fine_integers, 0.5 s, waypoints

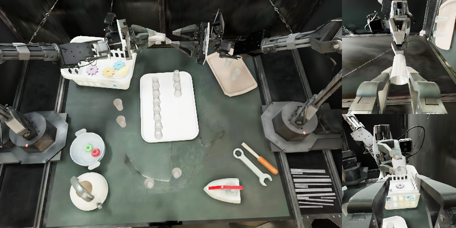R 242 -43 258, 18 98 12, 98 -18 -1, 45. L 248 29 260, 30 -95 -3, 2 3 -100, 32. Camera -295 -3 842, 41 -2 -91, -5 -100 0
24236,-4334,25772,-12453,-10238,-13966,4517,24772,2860,26031,-2910,20762,-20113,3207

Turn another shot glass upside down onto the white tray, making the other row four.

24247,-1934,25334,-11836,-10227,-13967,4596,24400,1441,25493,-3434,20473,-20475,2680
